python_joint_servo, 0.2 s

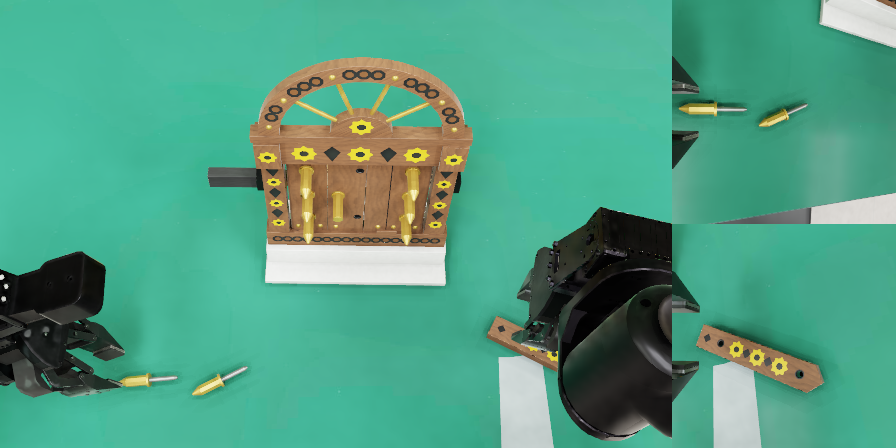R joints -32 -31 53 -103 -144 -62 -78, 474 -143 71, 16 19 -97, -97 19 -13, 38. L joints -43 66 -71 -91 21 12 -55, 420 293 55, 3 -50 -86, -100 -7 1, 29. Camera 140 55 832, 50 0 -86, 1 -100 0
right.servo_j([-0.555, -0.535, 0.921, -1.795, -2.510, -1.077, -1.364])
right.gripper.move(0.038)
left.servo_j([-0.755, 1.151, -1.242, -1.585, 0.375, 0.206, -0.964])
left.gripper.move(0.029)

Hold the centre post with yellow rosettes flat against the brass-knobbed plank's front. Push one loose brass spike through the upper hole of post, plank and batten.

right.servo_j([-0.592, -0.459, 0.935, -1.715, -2.495, -1.202, -1.389])
right.gripper.move(0.039)
left.servo_j([-0.760, 1.148, -1.239, -1.593, 0.374, 0.202, -0.958])
left.gripper.move(0.028)
